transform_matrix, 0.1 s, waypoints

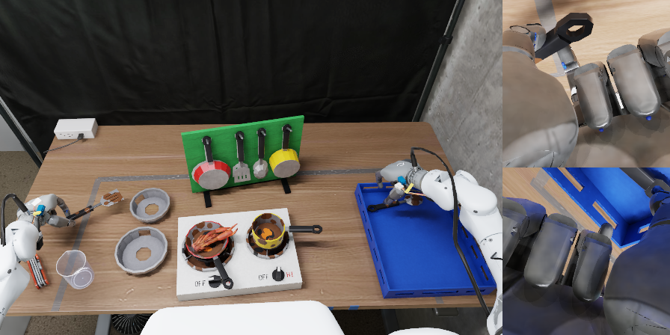R 600 -437 91, 7 -14 -99, -100 1 -7, 44, tips -67 -135 234, -63 -191 234, -30 -144 134, -9 -147 130, 10 -154 122. L 554 510 72, 15 -15 -98, 78 62 3, 14, tips -57 157 221, -58 181 223, -30 153 127, -9 155 123, 10 161 115. Camera -88 3 1013, 66 -3 -75, -4 -100 0
right matrix: -0.016 -0.997 0.073 0.600 -0.990 0.006 -0.142 -0.437 0.141 -0.074 -0.987 0.091; gripper: 0.044; thumb: -0.067 -0.135 0.234; index: -0.063 -0.191 0.234; middle: -0.030 -0.144 0.134; ring: -0.009 -0.147 0.130; little: 0.010 -0.154 0.122
left matrix: -0.604 0.783 0.149 0.554 0.769 0.622 -0.146 0.510 -0.207 0.027 -0.978 0.072; gripper: 0.014; thumb: -0.057 0.157 0.221; index: -0.058 0.181 0.223; middle: -0.030 0.153 0.127; ring: -0.009 0.155 0.123; little: 0.010 0.161 0.115

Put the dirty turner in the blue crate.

right matrix: 0.039 -0.991 0.131 0.561 -0.997 -0.046 -0.054 -0.366 0.059 -0.128 -0.990 0.121; gripper: 0.047; thumb: -0.066 -0.136 0.234; index: -0.062 -0.190 0.234
left matrix: -0.510 0.842 0.177 0.552 0.833 0.534 -0.142 0.423 -0.214 0.075 -0.974 0.096; gripper: 0.000; ring: -0.009 0.155 0.124
